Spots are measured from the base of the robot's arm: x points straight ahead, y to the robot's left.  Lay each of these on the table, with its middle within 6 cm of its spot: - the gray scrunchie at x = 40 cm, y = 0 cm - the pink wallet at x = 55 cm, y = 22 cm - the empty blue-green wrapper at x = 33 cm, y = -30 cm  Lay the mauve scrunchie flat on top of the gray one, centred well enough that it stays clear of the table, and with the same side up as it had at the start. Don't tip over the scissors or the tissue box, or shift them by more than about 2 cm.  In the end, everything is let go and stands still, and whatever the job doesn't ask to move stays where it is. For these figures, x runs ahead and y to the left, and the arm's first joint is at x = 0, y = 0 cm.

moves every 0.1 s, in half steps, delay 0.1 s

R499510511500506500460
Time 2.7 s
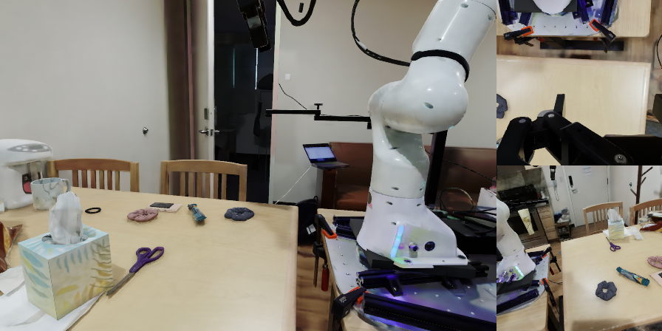C513 R507480363530595509488514402088e600417388

R499522523499512503460
R498542545499522504463
R497560562498532507474
R500572571498536507483
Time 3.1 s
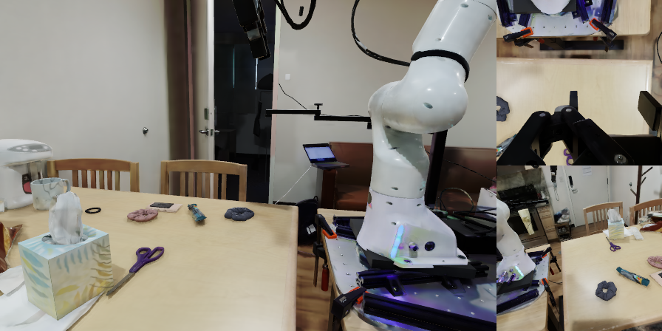C513 R507482366530595508483514402059e601417388

R504576575499538509493
R507576573499540511500
R508574569499540511500
R510572568499540511500
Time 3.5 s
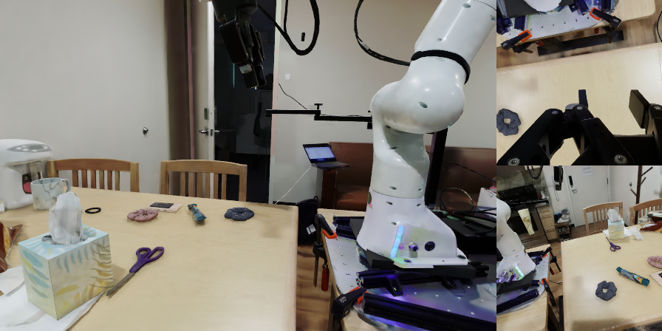C513 R505492378530595503466513407048e602417388

R510572568500540513500
R509572566500540513500
R509572566500540513500
R509572566499540511500
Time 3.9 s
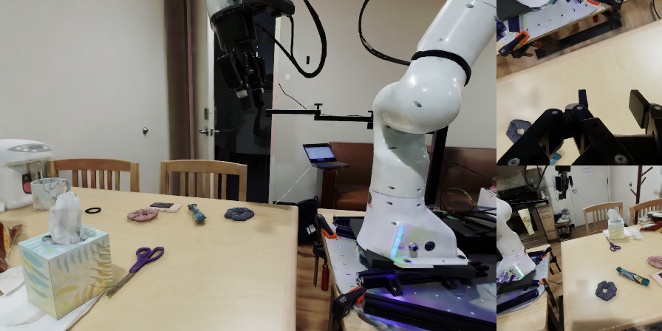C513 R504502388526596498449512415048e604418387

R509572566499540511500
R509572566499540511500
R507572565502540512500
R506570563501540510500
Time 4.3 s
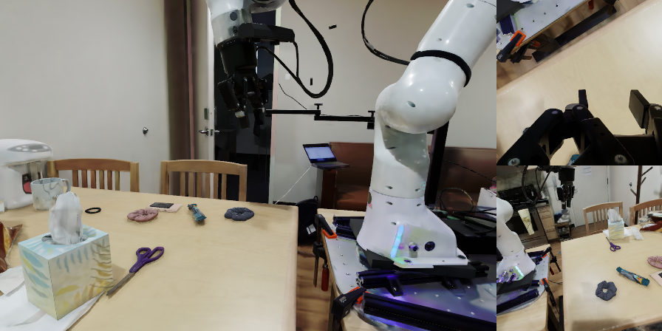C513 R504512399522597494434511426048e604418387

R506570563503540509500
R505572566503540509500
R503572566503540509500
R502574569503540508500
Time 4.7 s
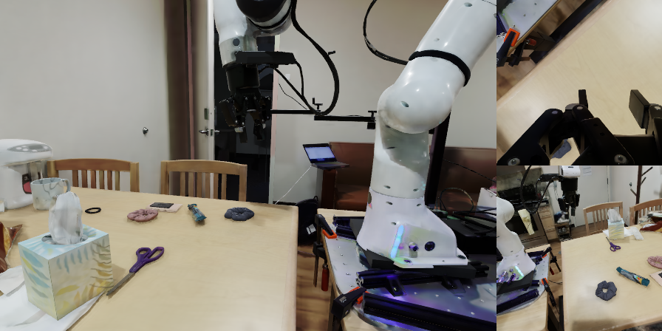C513 R504522409517598492421509440048e603418387

R502574569503540508500
R502572569504538505500
R502572569504538505500
R500574571504538505500
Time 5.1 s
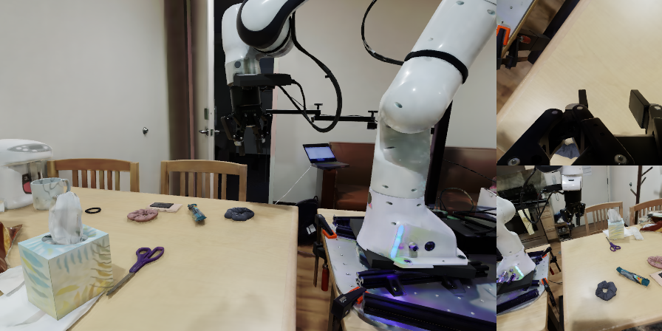C513 R503532420512599490410507456048e598417388

R500572571506538504500
R502574571506538504500
R503574573508538504500
R503572573507538502500
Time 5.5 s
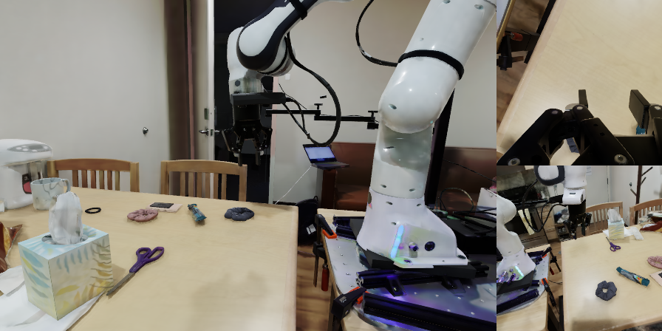C513 R502541430507599490404505474048e590416392

R504574575507538502500
R504574575507538502500
R504572575507538502500
R504572575507538502500
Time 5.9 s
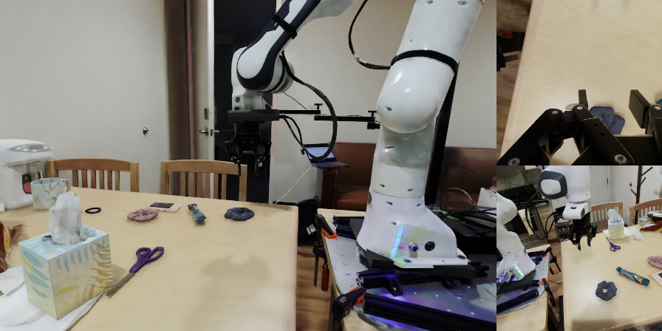C513 R501551441504600492400503492048e582416397

R502572575508538499500
R500570576508536499500
R498570577508536499500
R496572577506536500500
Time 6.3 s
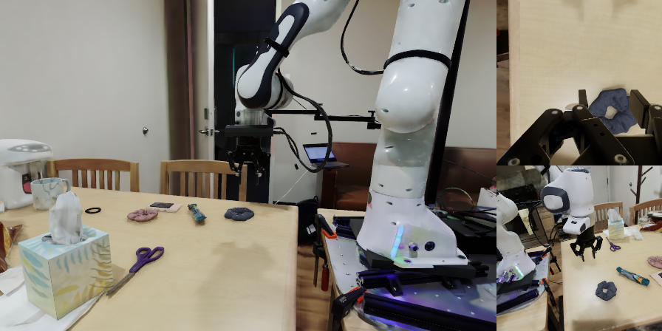C513 R502561451501600494401502511048e573418405

R497568573506536500500
R497552556506526498500
R499546547504522499500
R497540541504520499500
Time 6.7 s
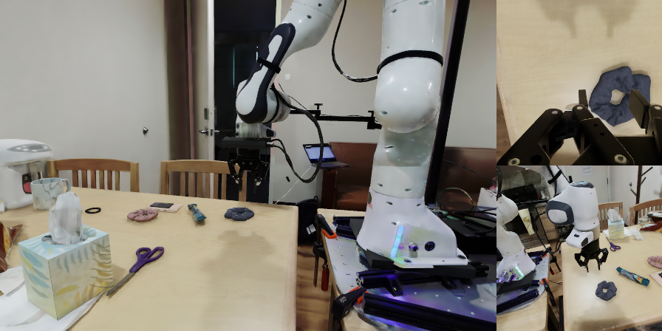C513 R501570460500600497404501527048e564421413

R500536538504520501500
R501532534504518501500
R502526527504514499500
R503522522504512499500
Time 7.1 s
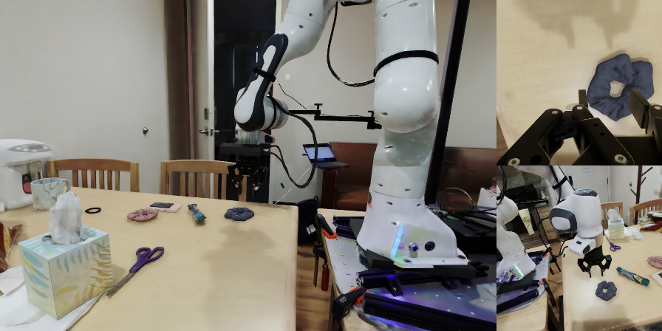C513 R500575465500600498406501535048e560423417

R502520518504510499500
R503520516504510499500
R503520516504508499500
R505520515504508499500
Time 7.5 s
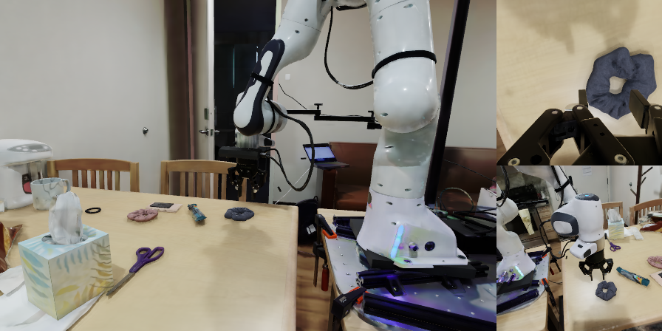C513 R500578467500600499408501540048e557425419

R504516511502506499500
R505510509
R504506505
R504502505
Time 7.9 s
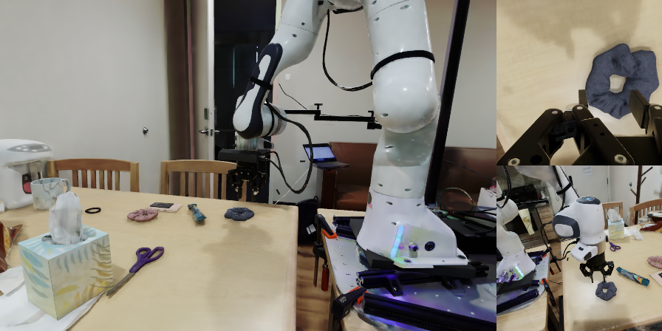C513 R500580468500600499409501541048e555426420

R504500505
R505500503
R505500503
R504502501
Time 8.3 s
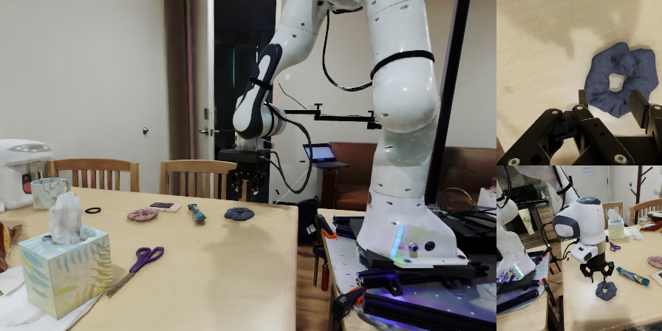C513 R500580469500600499409501542048e555426421

R504502499
R504502499
R504500499
hold
hold
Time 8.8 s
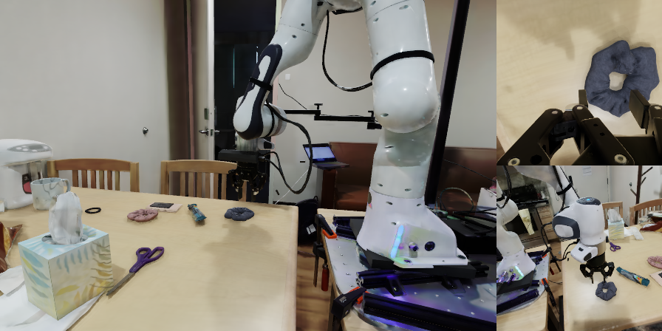C513 R500581469500600499409501542048e555427421

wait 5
R501510497500504500500
R503522497
R504538494500506500500
R504552494500508500500
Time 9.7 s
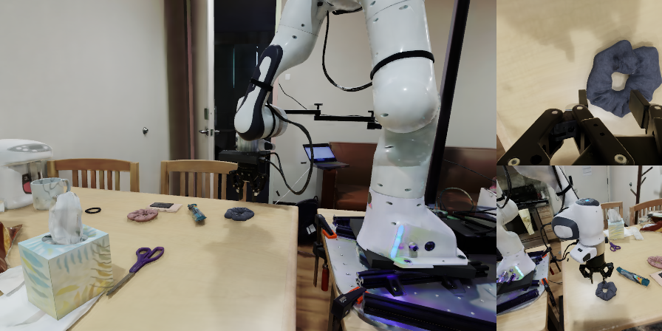C513 R501582469500600500410500544048e555427421

R501556496500506500500
R497556497
R493540498
R491534499
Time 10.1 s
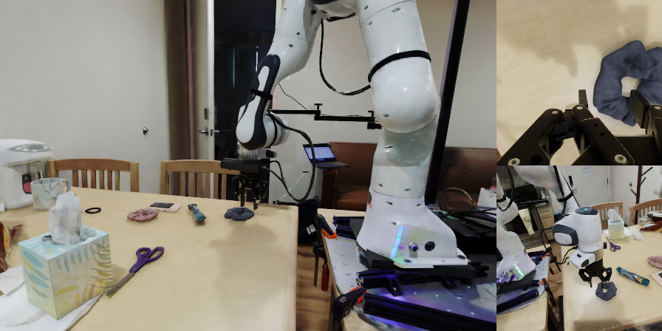C513 R503588468501600501411500545048e551430424

R487530500
R485528501
R484524501
R483524499
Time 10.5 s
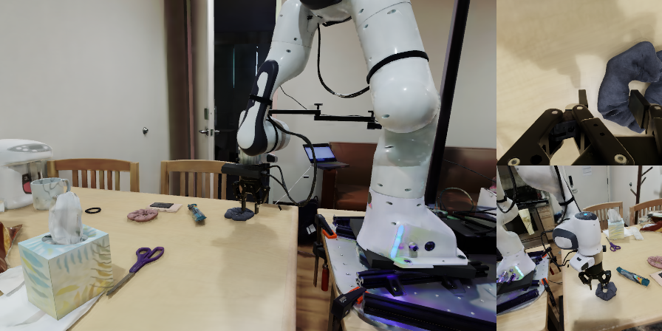C513 R504592468501600501411500545048e549432426

R483526499
R483528499
R483524499
R483520499
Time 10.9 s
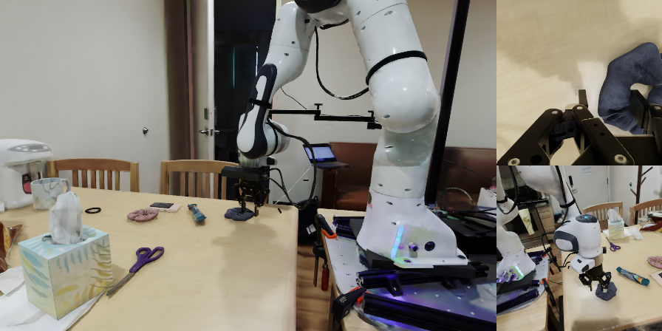C513 R504594468501600501411500545048e547433427

R483514499
R483510499
R483508499
R485508499
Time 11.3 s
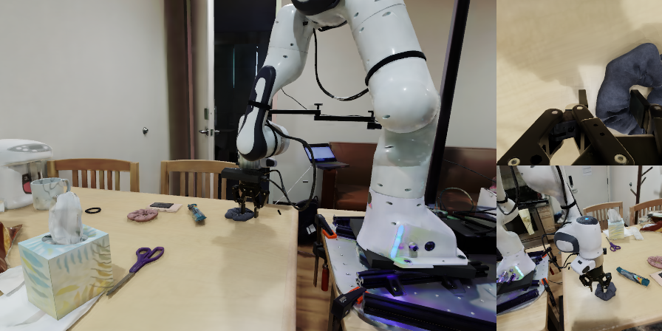C513 R503595468501600501411500546048e546434427

R487508500
R494508500498500501460
R499504503498498501460
R503502503500498500460
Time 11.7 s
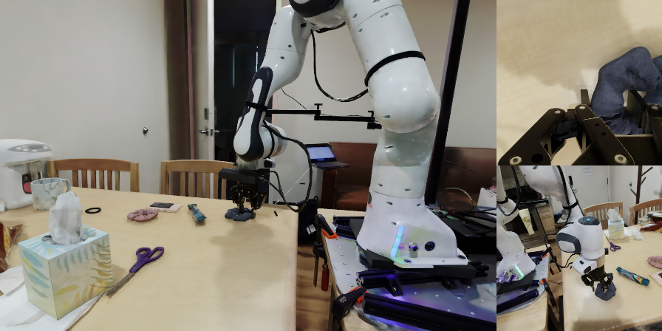C513 R501596468500600500412500547039e545435428

R503498503500498500466
R503498501500498500475
R503498501500500500475
R503498501500500500475
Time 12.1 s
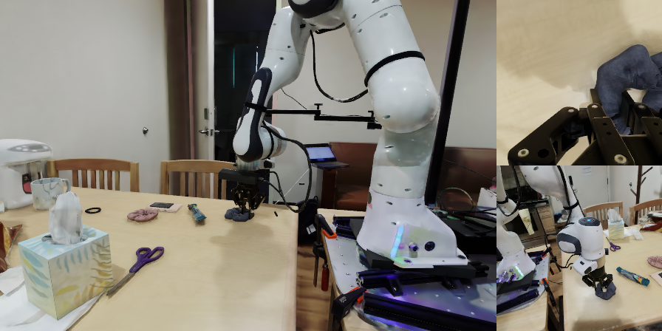C513 R501597468500600500411500546024e545435428

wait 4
R502482499
R502466499
R500440494500492500490
R504416486499482498490
R506408462499470496490
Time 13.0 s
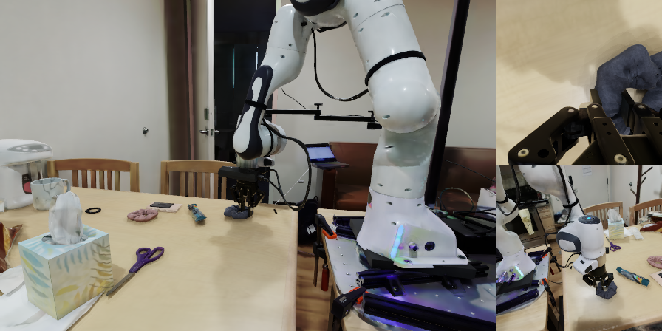C513 R500594469499600501411499545024e547434427

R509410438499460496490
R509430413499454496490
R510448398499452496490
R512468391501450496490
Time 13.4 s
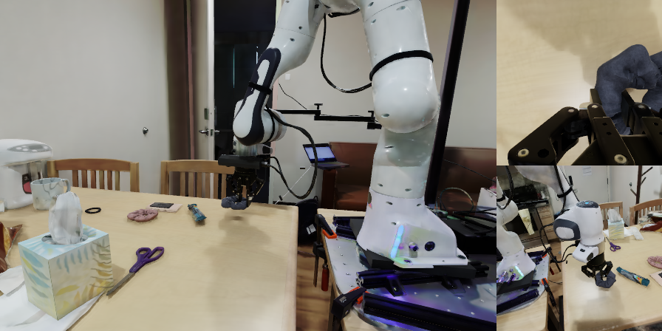C513 R498583463499600500404499527019e553427420

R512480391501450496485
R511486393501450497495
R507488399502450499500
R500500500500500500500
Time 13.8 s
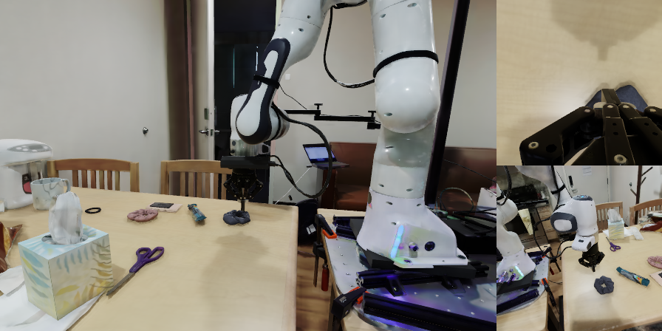C513 R498581445501600498400501500000e556424415

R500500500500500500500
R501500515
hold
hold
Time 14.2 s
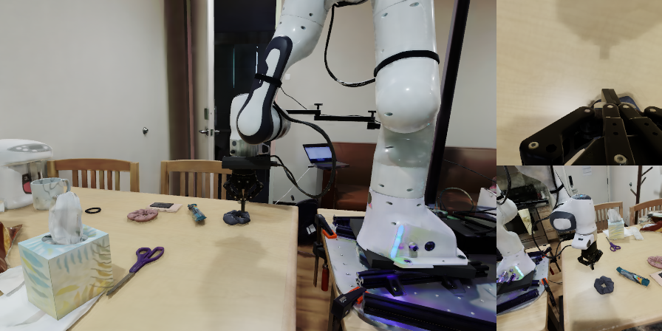C513 R498581446500600498400500500000e557424414

hold
R500504513500494500540
R501504527500488500540
R504504556502478499540
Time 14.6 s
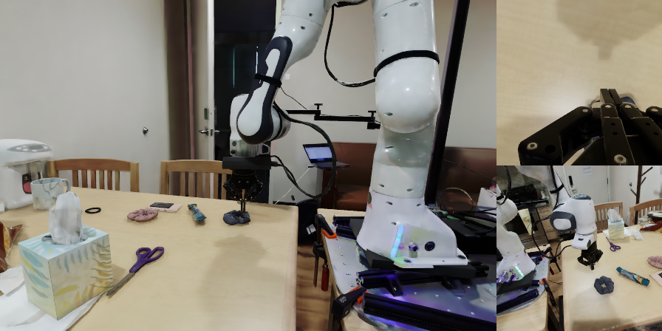C513 R498581446500600498400500498008e557424414

R506504574502474499535
R507504567502478499526
R508504563501480497516
R507504554501480497507
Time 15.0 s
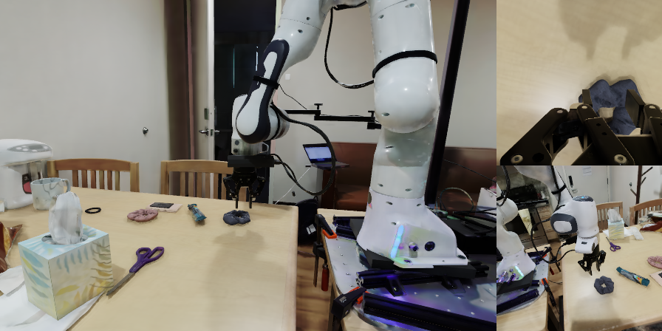C513 R498581455499600499401499486048e556425417

R507504548501482496500
R508504544501484496500
R507502535501486496500
R508502531501488496500
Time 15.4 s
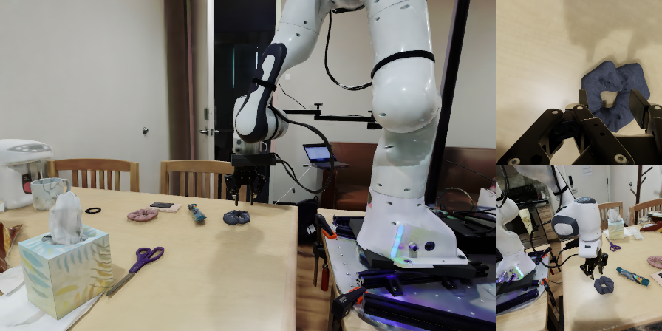C513 R498582461499600500402499478047e556426420

R509502527501490496500
R509502527501490496500
R509502528501490496500
R509500528501490496500
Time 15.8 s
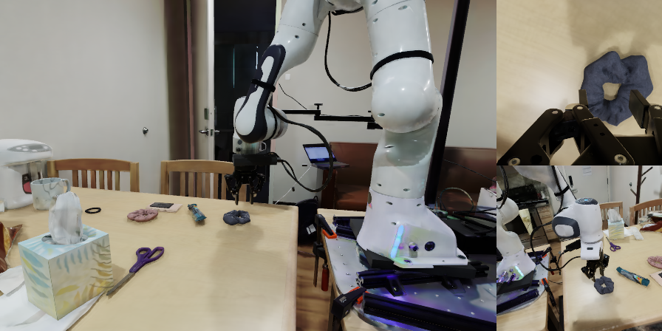C513 R498582464499600500403499474047e555427421

R509500522501492496500
R509500516501496496500
R509500510
R509500508
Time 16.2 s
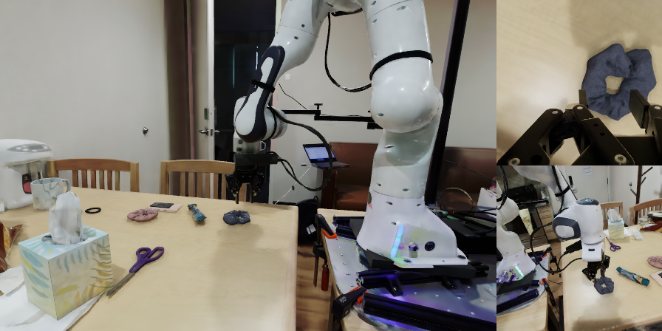C513 R498582465499600500404499472047e555427422

R509500508
R509500508
R506500506
R504500505
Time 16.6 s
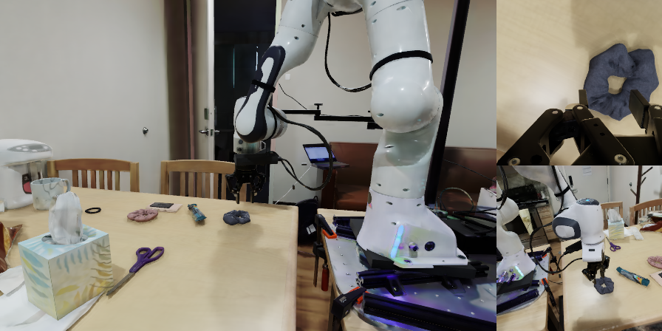C513 R499582466500600500404500471047e555427422

hold
hold
hold
hold
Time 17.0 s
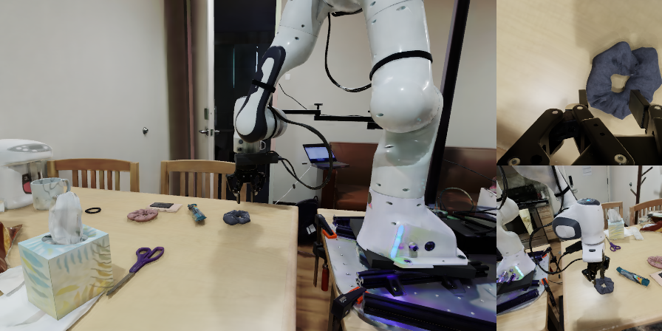C513 R500582467501600500404501471047e555427422

R502512499
R503522501
R503536503
R502546506
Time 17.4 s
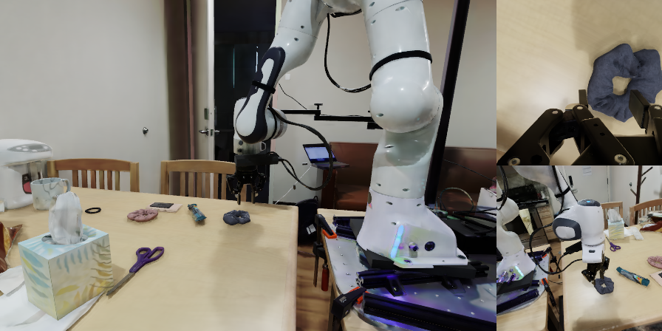C513 R500584466502600499404502471047e554428423

R498548507
R494548508
R492534507
R492528507504498505500
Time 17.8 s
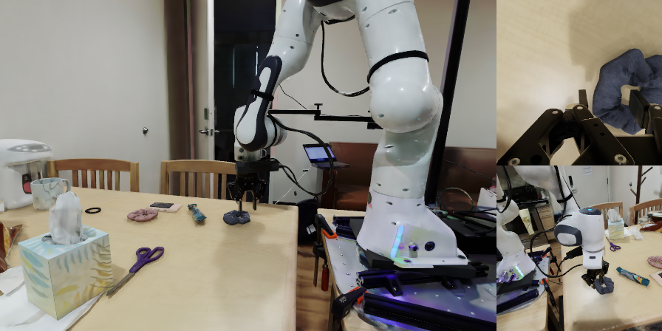C513 R501590466503600499404502471047e551431426

R492524507504498505500
R492522507504498505500
R492518507504498505500
R492518507504498505500
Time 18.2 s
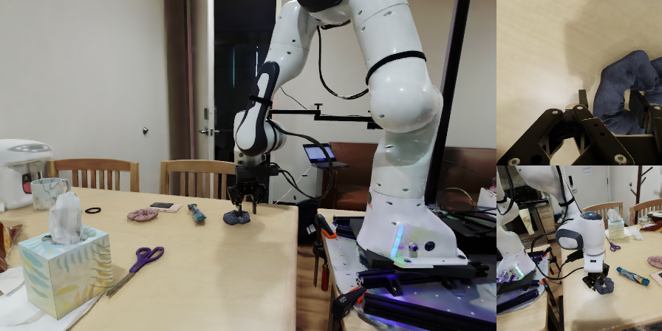C513 R501593466503600499404502471047e549433428

R494520506504498505500
R494520506504500505500
R493516504504500505500
R493512504504500505500
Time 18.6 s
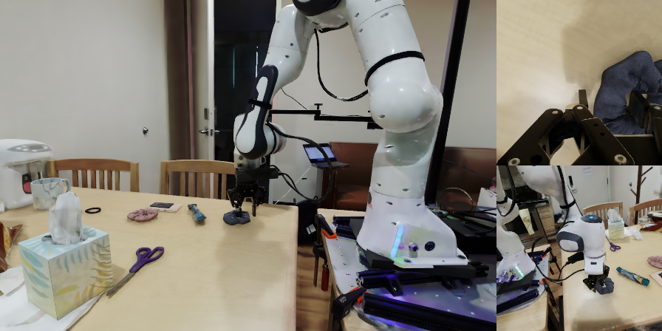C513 R501595466503600499404502471047e547434429

R493506504504498505500
R493504504504498505500
R493502504504498505500
R493502504504498505500
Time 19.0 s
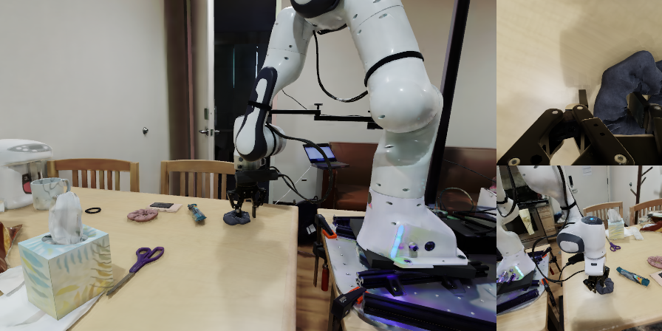C513 R501596467502600499404502471047e547435430

R497502503
R500502500501500502460
R502500499501500502460
R502498499500500500460
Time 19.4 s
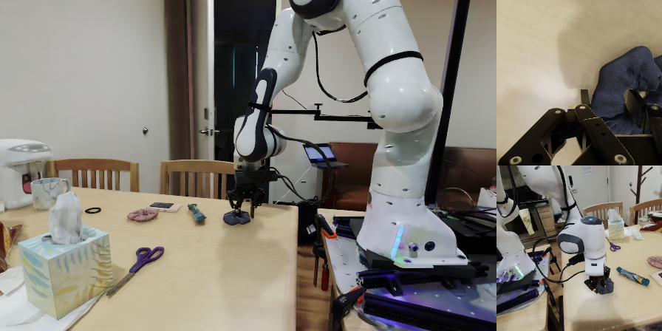C513 R500597467501600500404501471034e546436430

R504498499500500500466
R506498498500500500475
R506498498500498500475
R506498498500498500475
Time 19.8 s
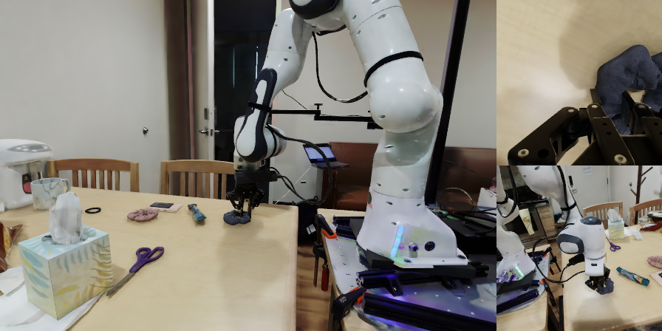C513 R500597467500600500404500471024e546436430

R506498498
R505498496
R505498496
R505498496
R503498497
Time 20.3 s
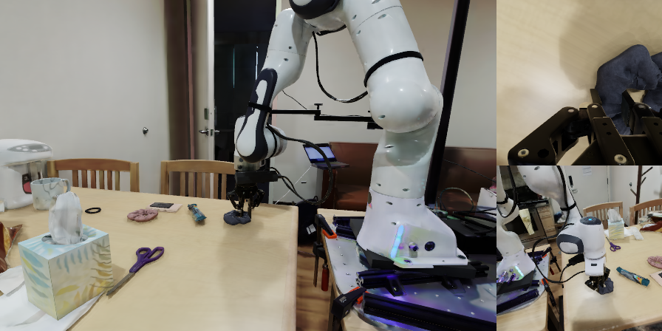C513 R500597467500600501405500470024e546436430

hold
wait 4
R498484501
R498468501
R498440494500496500490
